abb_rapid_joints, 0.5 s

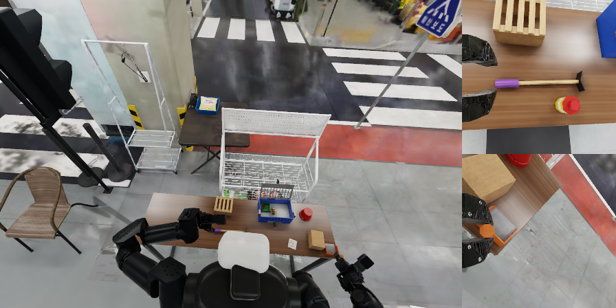R joints 46 -19 -59 -123 -86 53 -27, 223 -593 115, 58 -32 -75, -69 -69 -23, 17. L joints -55 60 -70 -145 13 76 -44, 350 137 147, 20 -26 -94, -98 0 -21, 34. Camera -51 58 1303, 64 0 -77, 4 -100 3
T_ROB_R: MoveAbsJ [46.0,-18.9,-59.2,-123.0,-86.3,53.0,-27.1], vmax, fine, tool0;
T_ROB_R: g_MoveTo 17.0;
T_ROB_L: MoveAbsJ [-55.1,59.7,-70.4,-144.9,12.6,75.6,-44.0], vmax, fine, tool0;
T_ROB_L: g_MoveTo 33.9;

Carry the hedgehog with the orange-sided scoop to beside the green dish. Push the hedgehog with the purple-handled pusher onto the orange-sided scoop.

T_ROB_R: MoveAbsJ [46.0,-18.6,-58.8,-122.7,-85.8,52.6,-26.4], vmax, fine, tool0;
T_ROB_R: g_MoveTo 44.7;
T_ROB_L: g_MoveTo 35.4;
